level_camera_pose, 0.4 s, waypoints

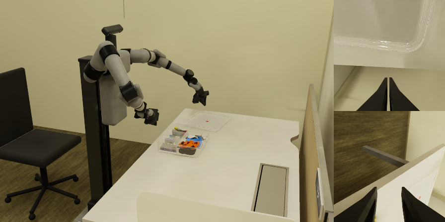R -69 790 1959, 30 70 65, 24 -71 66, 31. L 273 790 2308, 36 93 11, -81 25 52, 2. Camera 850, 0 34 94, 100 0 0
R483697740530570565524429566031 L568698827536593511419525552002

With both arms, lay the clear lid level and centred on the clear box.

R484700742531569566523428565032 L568698827536593511419526552002
